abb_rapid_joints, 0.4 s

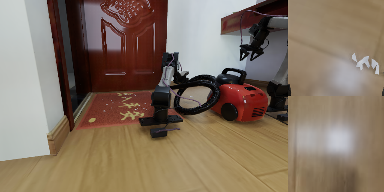R joints -12 74 91 -80 -6 -12, 271 -390 319, 47 1 -89, 2 -100 0, 90. L joints -31 152 139 -37 27 27, 520 -47 108, 26 -69 -68, -93 -37 2, 69. Camera -569 560 306, 95 -22 -24, -23 -97 0
T_ROB_R: MoveAbsJ [-12.4,73.8,91.3,-80.2,-6.0,-12.2], vmax, fine, tool0;
T_ROB_R: g_MoveTo 89.6;
T_ROB_L: MoveAbsJ [-30.7,151.8,139.3,-36.9,27.4,27.2], vmax, fine, tool0;
T_ROB_L: g_MoveTo 69.3;

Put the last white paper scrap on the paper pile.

Stop;
